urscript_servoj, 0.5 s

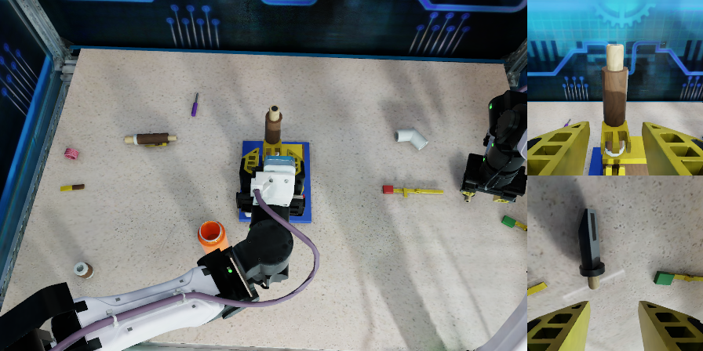R joints -10 117 90 -64 13 10, 370 -408 60, -6 -21 -98, -33 -92 22, 39. L joints -58 93 48 46 -58 0, 338 27 252, 100 -1 0, -1 -100 0, 42. Camera 34 34 826, 43 1 -90, 4 -100 1
servoj([-0.1678, 2.0390, 1.5780, -1.1243, 0.2246, 0.1771]) # right
rq_move(149) # right
servoj([-1.0148, 1.6204, 0.8340, 0.8023, -1.0138, 0.0015]) # left
rq_move(139) # left

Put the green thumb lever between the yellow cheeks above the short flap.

servoj([-0.2594, 2.0027, 1.5786, -1.1428, 0.1536, -0.3878]) # right
rq_move(138) # left
